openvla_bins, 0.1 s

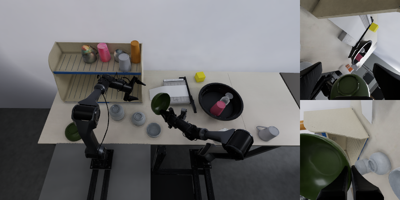R 76 75 935, -65 -48 59, 7 74 67, 6. L -65 -55 963, 77 19 61, 44 -85 -30, 98. Camera 1017, 2 -52 -86

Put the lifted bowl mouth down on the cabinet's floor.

128 128 128 128 128 128 0 132 131 128 124 129 126 251
